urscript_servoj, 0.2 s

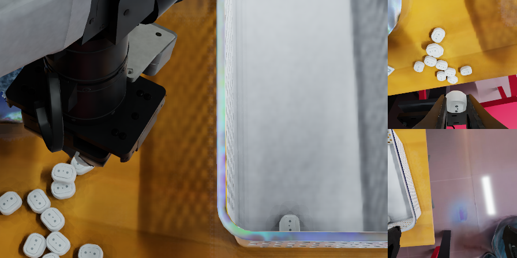R joints -12 75 90 -79 -6 -12, 273 -270 300, 45 1 -89, 2 -100 0, 90. L joints -22 91 68 -78 2 -12, 207 140 125, -19 5 -98, -18 -98 -1, 16. Camera 25 -6 770, 33 10 -94, 29 -96 0
servoj([-0.2178, 1.3032, 1.5660, -1.3840, -0.1070, -0.2140]) # right
rq_move(0) # right
servoj([-0.3904, 1.5795, 1.1788, -1.3630, 0.0285, -0.2093]) # left
rq_move(210) # left

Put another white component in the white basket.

servoj([-0.5698, 1.7264, 1.4431, -1.5016, 0.1415, -0.6288]) # left
rq_move(227) # left
